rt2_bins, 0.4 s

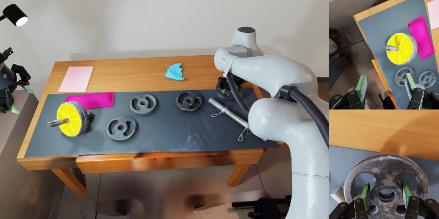R 779 -327 43, -1 -2 -100, 26 -97 1, 60. L 456 459 338, 20 5 -98, 94 -28 17, 73. Camera -2 -2 859, 63 1 -78, 0 -100 -1

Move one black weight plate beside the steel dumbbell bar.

0 128 128 118 128 128 128 198 148 120 97 123 136 186 50
